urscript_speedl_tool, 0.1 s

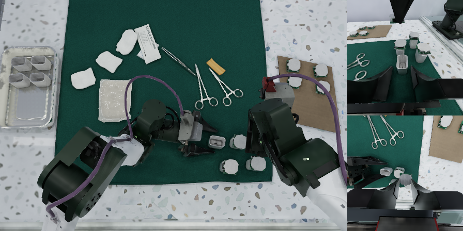R 192 723 125, 0 86 51, 100 0 -1, 34. L 90 820 131, 98 12 -15, -15 -2 -99, 53. Camera 843, -2 97 24, 100 2 0

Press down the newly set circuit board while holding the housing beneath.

speedl(in_tool([-0.092, -0.192, 0.025, 0.06, -0.06, -0.07]), a=5) # right
rq_move(188) # right
speedl(in_tool([-0.012, 0.001, -0.004, 0.03, 0.01, -0.05]), a=5) # left
rq_move(95) # left
